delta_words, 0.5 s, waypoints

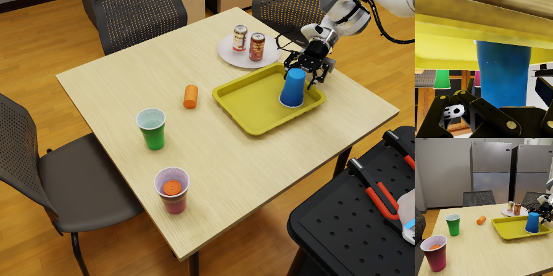R 296 767 916, -55 42 -72, 80 1 -60, 88. Camera 836, -1 75 66, 100 1 0

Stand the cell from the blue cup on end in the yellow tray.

R right 12 up 73 away 29 tipaway 0 close 18
